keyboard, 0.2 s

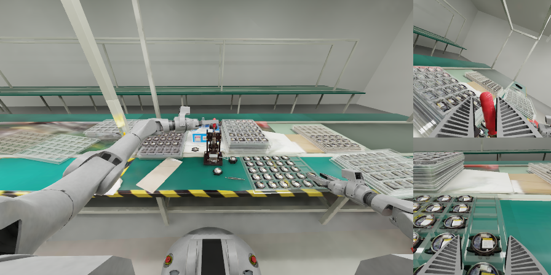R 644 567 529, -5 43 90, 100 0 5, 73. L 48 298 699, 92 8 37, 37 -45 -81, 35. Base. Camera 597, 0 50 86, 100 0 0

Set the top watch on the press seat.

R> a3 r14 s1
